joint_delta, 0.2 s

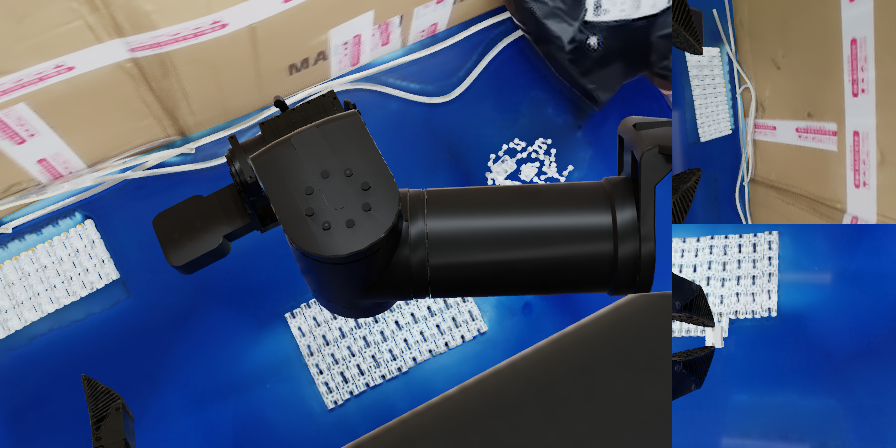R joints -28 -12 71 -87 50 65 85, 282 -38 36, -19 0 -98, 98 1 -19, 19. L joints 59 7 5 -144 5 26 -5, 271 230 196, 81 -10 -57, -12 -99 0, 95. Camera 154 16 963, 16 -8 -98, -42 -91 0

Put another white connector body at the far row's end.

R501502501500501500499495
